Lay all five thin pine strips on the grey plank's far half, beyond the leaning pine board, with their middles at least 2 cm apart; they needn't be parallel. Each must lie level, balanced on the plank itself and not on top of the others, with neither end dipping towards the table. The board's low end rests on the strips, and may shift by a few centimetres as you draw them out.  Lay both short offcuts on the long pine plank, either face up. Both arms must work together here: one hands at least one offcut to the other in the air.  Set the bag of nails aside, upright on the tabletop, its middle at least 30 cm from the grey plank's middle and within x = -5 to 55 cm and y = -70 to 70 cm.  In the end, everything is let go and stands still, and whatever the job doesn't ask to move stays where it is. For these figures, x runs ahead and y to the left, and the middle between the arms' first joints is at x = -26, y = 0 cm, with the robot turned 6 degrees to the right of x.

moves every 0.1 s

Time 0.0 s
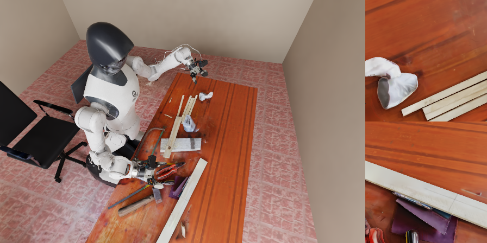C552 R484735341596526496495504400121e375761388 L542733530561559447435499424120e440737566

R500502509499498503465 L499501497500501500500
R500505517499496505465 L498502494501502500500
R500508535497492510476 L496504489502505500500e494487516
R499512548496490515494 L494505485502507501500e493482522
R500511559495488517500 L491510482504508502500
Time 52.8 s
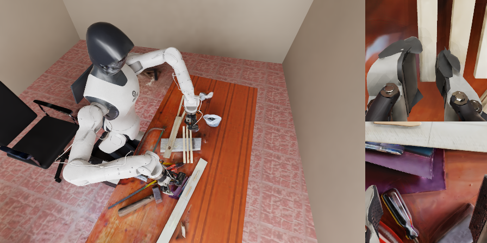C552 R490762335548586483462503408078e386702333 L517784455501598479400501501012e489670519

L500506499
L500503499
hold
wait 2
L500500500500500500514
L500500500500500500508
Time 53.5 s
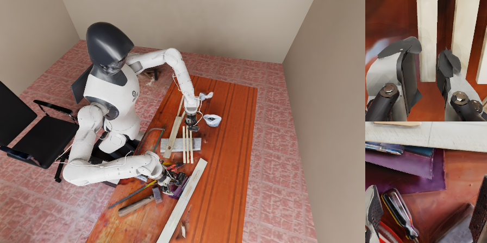C552 R490762335548586483462503408078e386702333 L517785455501598479400501500017e489671518

L500500500500500500505
hold
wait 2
L500490503
L500481507
L498474520499502500500
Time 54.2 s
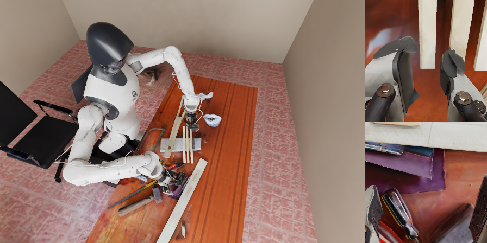C552 R490762335548586483462503408078e386702333 L517780457501598479400501501019e488668522

L495473533500504500500
L493488552500507500500
L489502562500510500500e489501558
L485511570500510501500e486510563
L484511566499510502500
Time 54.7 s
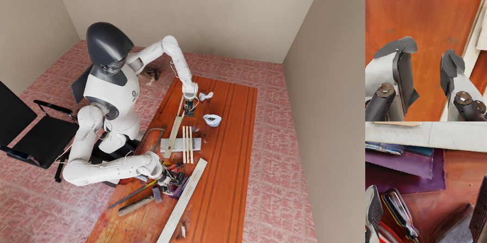C552 R490762335548586483462503408078e386702333 L513778486499598479402503518019e482665546

L485510563500510502500
L487510561500509501500
L490507545500506501500e479514539
L492505530500503501500e484513528
L496502512
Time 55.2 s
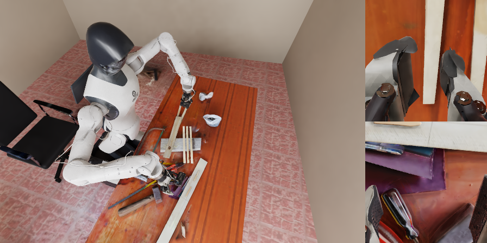C552 R490762335548586483462503408078e386702333 L509782509496598480405502530019e473669564

L497501503
L498499499
L498500500
L498500500
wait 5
L500508500499504501508
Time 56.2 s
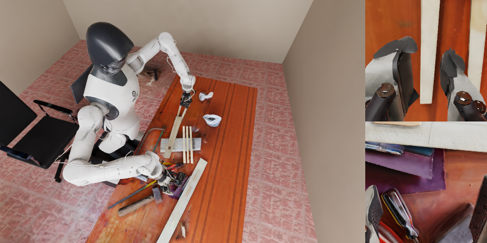C552 R490762335548586483462503408078e386702333 L509782510495598480405502532020e473670565

L500516500499507501508
L501521501501505500506
L500522500
L501517500
L501513500
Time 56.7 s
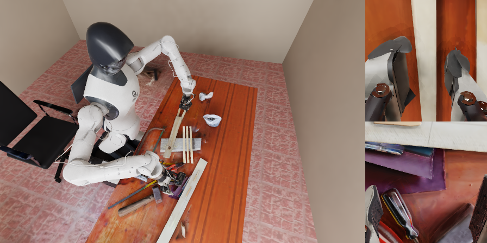C552 R490762335548586483462503408078e386702333 L508791510493598480407501537027e476674562

L502506499500500499473
L501502500500501500473
L500501501500501500485
L501501501500500500487
L501501500500500500487
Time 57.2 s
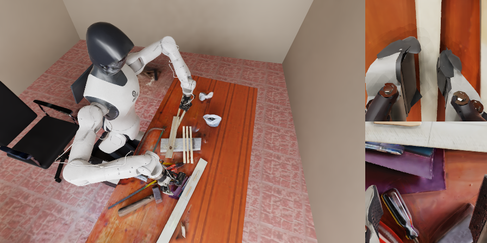C552 R490762335548586483462503408078e386702333 L509792510493598480407501538014e476674561

L501501500500500500487
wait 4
L503498509
L506495517
L513496529
L517498535
L518499540
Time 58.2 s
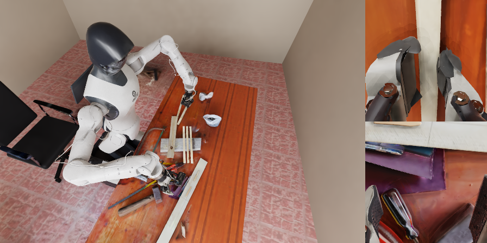C552 R490762335548586483462503408079e386702333 L513791522492598480408501539014e473675565

L517499540
L517499540
L517499541
L514493534
L511486528e497490501
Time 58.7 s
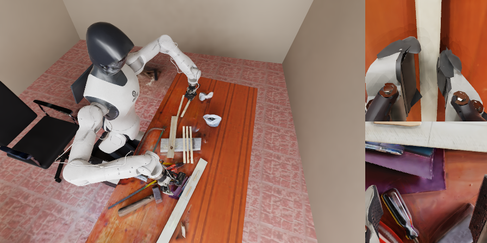C552 R490762335548586483462503408079e386702333 L520789540492598480408501538014e470675569

L507470503500498499490e494481501
L504458485
L502469456499497499490
L503488441500494499490
L502498434501494500490
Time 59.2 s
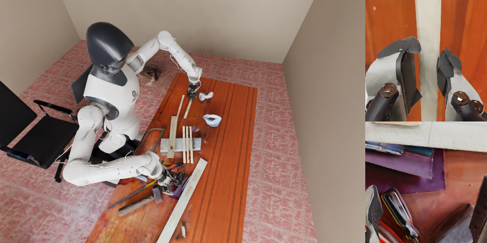C552 R490762335548586483462503408079e386702333 L521777523495598479404501529014e472667564

L501500434501495500490
L501501434500495500490
L501501434500494500490
L501501435501494500490
L503501434501494499490
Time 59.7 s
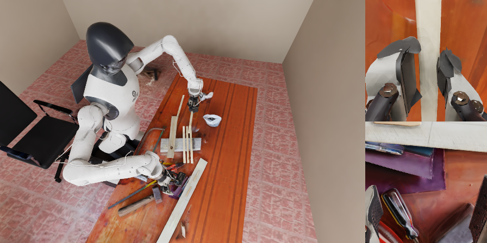C552 R490762335548586483462503408079e386702333 L522777489497598479401501516014e483664543

L503501433500494499490e515511461
L503501434500494499490e513516462
L502501432499494500490
L502500431500494500490
L503505434500495499490
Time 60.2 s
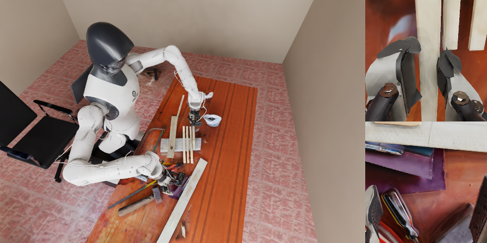C552 R490762335548586483462503408079e386702333 L523778456500598479400501503014e489670521

L503509436500496499490e504529456
L501513451e502531466
L499514461
L500513480
L500511491
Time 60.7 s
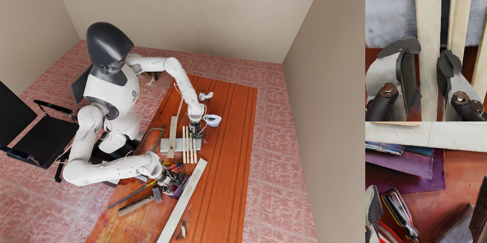C552 R490762335548586483462503408079e386702333 L523784437501598479400501501014e489681506

L501506498
hold
hold
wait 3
L500500500500500500514
L500500500500500500507
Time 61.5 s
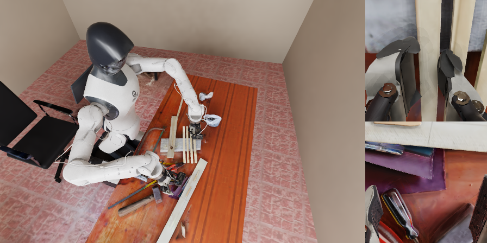C552 R490762335548586483462503408079e386702333 L524785437501598479400501501019e489682506

L500500500500500500505
hold
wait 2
L500491503
L500483505
L499475516
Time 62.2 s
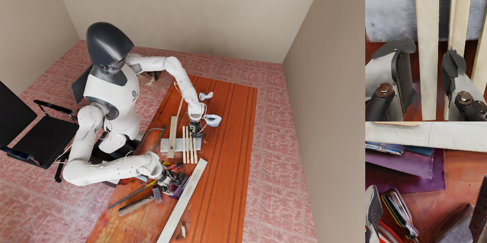C552 R490762335548586483462503408079e386702333 L523781439501598479400501501021e489679509

L496470523500501500500
L490481540500502500500
L484494551499504500500e498488555
L479504560500504501500e496496561
L477505557499504501500
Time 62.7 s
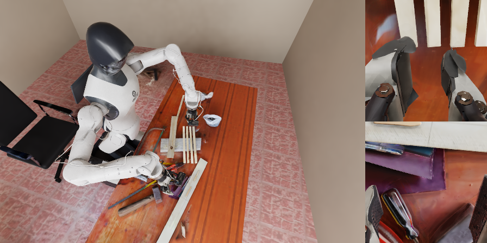C552 R490762335548586483462503408079e386702333 L517776462501598479400502507021e487672532

L477505556499504501500
L477506558500504501500
L478505558500504501500
L477505558500504501500e473511558
L478505558500504501500e467516559
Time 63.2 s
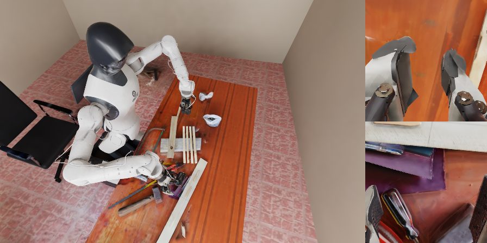C552 R490762335548586483462503408079e386702333 L507779492499598480401502515021e477672559

L477506556499503501500
L479505552499503501500
L480504549499503501500
L486503535
L490502523
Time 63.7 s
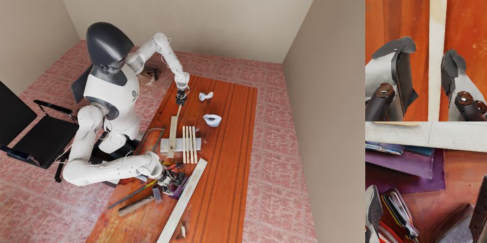C552 R490762335548586483462503408079e386702333 L499782516497598480402501521021e460678578

L495500509
L498500502
hold
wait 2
L499507499500501500504
L499515499
